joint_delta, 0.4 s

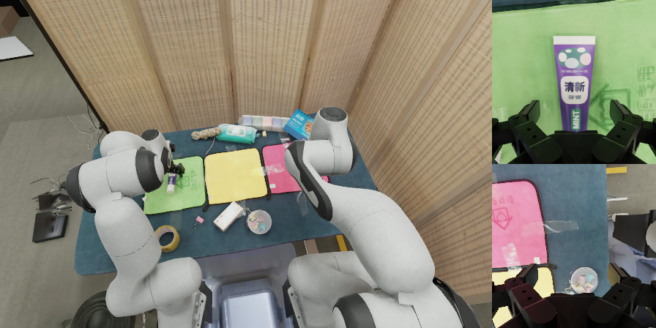R joints 0 -40 -1 -153 0 113 45, 332 -253 306, -1 1 -100, -100 1 1, 85. L joints 13 26 -4 -128 5 155 -40, 540 331 32, 1 0 -100, 0 -100 0, 85. Camera -138 -8 1153, 54 -2 -84, -6 -100 -2

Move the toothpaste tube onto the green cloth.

L504384492488477389516500
